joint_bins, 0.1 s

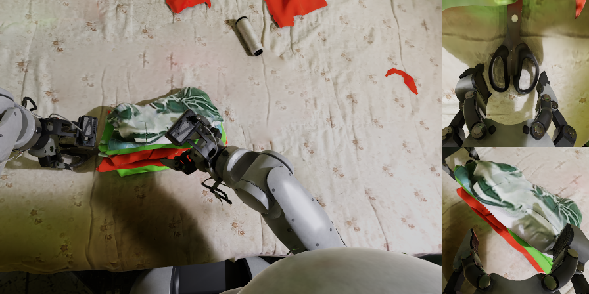R joints -81 -95 51 -95 -94 -11 46, 382 149 129, 52 61 -59, 76 -64 1, 121. L joints 45 -34 -28 -61 109 -57 22, 389 408 28, 4 -32 -95, -100 5 -6, 79. Camera 148 198 854, 28 -19 -94, -6 -98 18

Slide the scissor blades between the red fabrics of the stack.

128 128 128 126 128 128 129 253 126 129 129 130 129 128 133 250
